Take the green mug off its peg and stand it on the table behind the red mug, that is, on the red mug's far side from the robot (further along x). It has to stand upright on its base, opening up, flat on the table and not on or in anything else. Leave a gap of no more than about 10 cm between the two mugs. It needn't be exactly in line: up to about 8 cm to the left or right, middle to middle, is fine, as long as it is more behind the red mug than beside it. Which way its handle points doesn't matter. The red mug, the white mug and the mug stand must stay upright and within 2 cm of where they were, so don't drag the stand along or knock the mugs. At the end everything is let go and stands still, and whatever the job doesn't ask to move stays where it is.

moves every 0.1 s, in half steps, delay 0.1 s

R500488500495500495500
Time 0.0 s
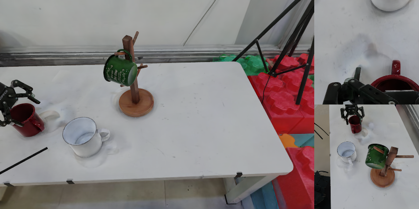C550 R392630345548588500473515405089e316606305

R500476500488498490500
R528454510482498487495
R556436519479498485495
R573432527479500483485
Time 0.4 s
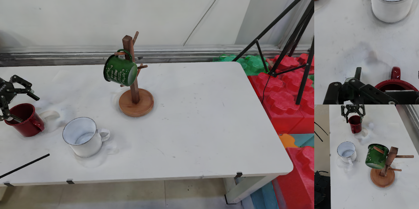C550 R396623346555583493476507403086e317602308

R575438526479498483488
R578442528479498483482
R578442528479498481488
R578444528477498482482
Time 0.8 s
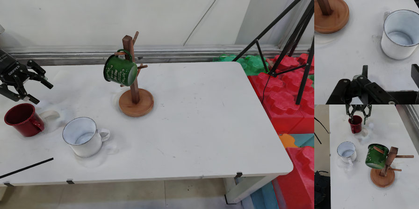C550 R412610352566573481478495403066e324594319

R579444528477498483487e528452532
R579446528479498483482e527448528
R588436532476498480487e531450531
R595432537474496478493e541454540
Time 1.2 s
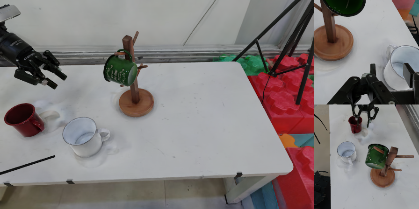C550 R427600357575560472477483404044e329587326

R586440532477496482500
R569452525477498483500
R560462523477498483500
R534480513488498490500
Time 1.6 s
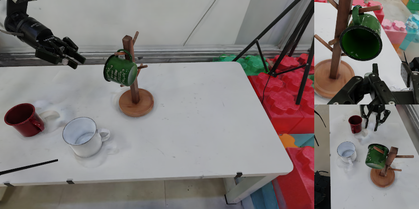C550 R444587363583543464476469408040e336581333

R509496503
hold
hold
hold
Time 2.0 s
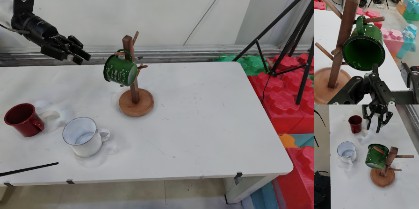C550 R446586364584539463476467409040e338582334

hold
R510504498e502500502
R533514493e500504500
R558528482e498510498
R573538474498498500500e495516497
R574538468e493516495
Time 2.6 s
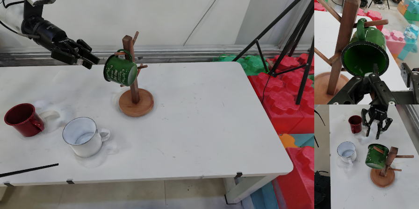C550 R455590362584539464476467409040e338583334

R562532468500498498500e493514493
R539520477e493510495
R514510490e495506497
R502502500
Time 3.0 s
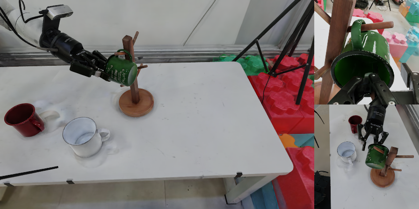C550 R466595356585539465477467408040e337585334

hold
hold
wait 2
R500502500500498500460
R500502500500498500460
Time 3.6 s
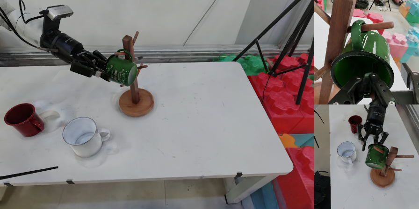C550 R466595356585538465477467408033e337585333

R500500500500500500474
R502500500500500500492
R500500500500500500491
R500500500500500500491
R499490494
R496482490
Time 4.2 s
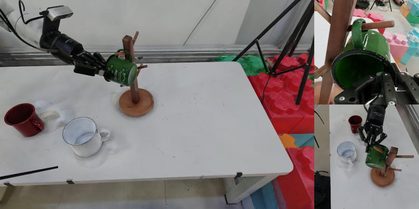C550 R466595356585539465478467408009e336585333

R490472473
R483468460
R478462451
R475460447
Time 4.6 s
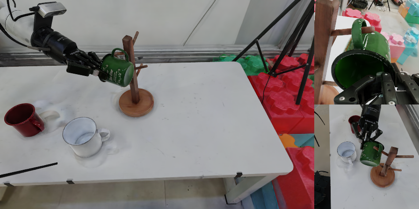C550 R463590350585539465478466408009e334585331

R478470463501498504491
R483484481502496510491
R485488492501492520491
R483486493503490528491
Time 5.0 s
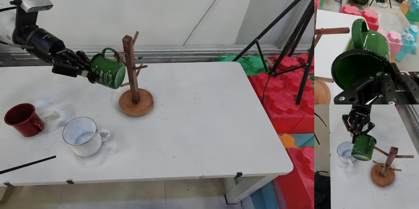C550 R459585344584544467483465408009e331584328

R483484495505490530491
R484486499503490528491
R484486501503490528491
R482486499503490530491
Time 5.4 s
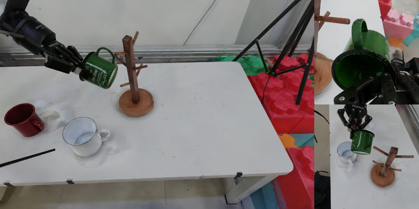C550 R454583343574562475498463407009e336574331

R482486499503490530491e531422503
R482486501503488530491e532418499
R482486503501488530491
R482486503501490530491
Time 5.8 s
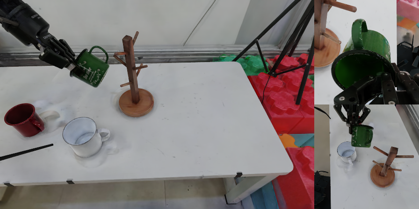C550 R450581343561577481515466407009e342560332

R490492502503494518491
R500496498
hold
hold
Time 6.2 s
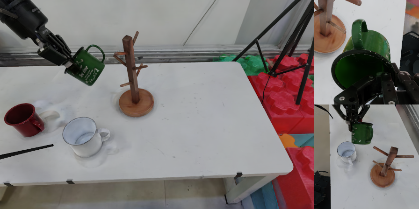C550 R448579343553583484522468408009e347552332

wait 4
R499506506498498502491e504498501
R491526520497494509491e504496501
R480552540499488516491e507494503
R468578554498484525491e509494503
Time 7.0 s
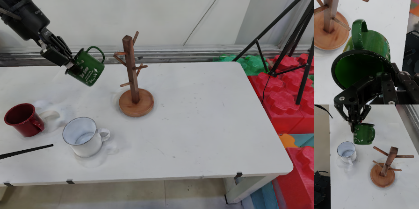C550 R447583347550585485526469409009e347551332

R451596563497482531491e511492504
R434610568496478537491e511492504
R416616567497476541491e511492504
R399618561497478543491e511492502
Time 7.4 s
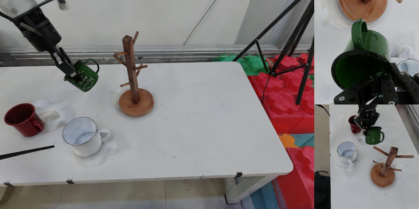C550 R435604361530595490546476415009e349550332

R383612554497478545491e511492502
R372600545499480545491e511492504
R368586536499482545491e511492502
R373570527499484543491e513490504
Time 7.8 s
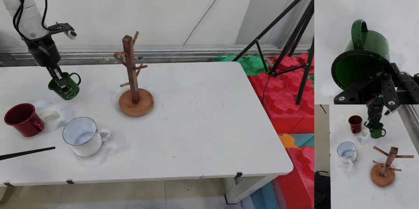C550 R410626372500600491565493424009e350548333

R384554519498488537491e513492504
R399538513497490531491e509494503
R422524507498492525491e509494503
R456512503500496514491e504496501
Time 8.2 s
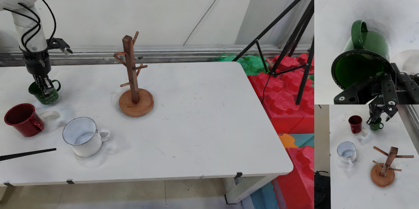C550 R387637376476596489571510430009e352547334

R484504501e502498500
hold
hold
hold
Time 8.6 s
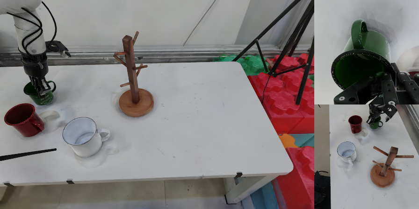C550 R383638376472595489571513431009e353546333

hold
R500502500
R500504500
R500506500
R500506500e511474490
R498506498e513468490
R500502500
R500504500
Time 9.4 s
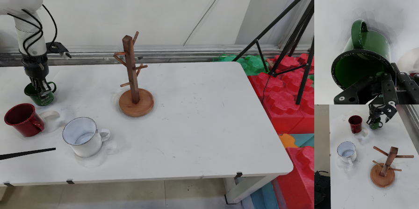C550 R383640376472595489571513431009e354543332

R500504500
R500506500e509482494
R500508500e511480494
R500500500
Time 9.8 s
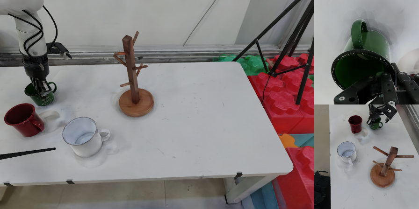C550 R383640376472595489571513431009e355541332

hold
hold
hold
R500502500500500500527
R500502500500500500527
